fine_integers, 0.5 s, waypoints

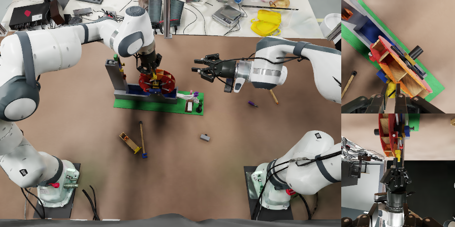R 404 -123 380, 26 95 -18, -96 26 -5, 41. L 452 74 260, 0 -11 -99, 66 -74 9, 16. Camera -186 -5 1092, 45 -1 -90, 1 -100 2
40433,-12330,38044,-11502,14379,8965,4104,45182,7379,25967,28362,10768,-548,1584

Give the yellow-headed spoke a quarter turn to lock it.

41706,-12139,39264,-13877,12276,7856,4082,45034,7390,26055,28360,10783,-599,4151
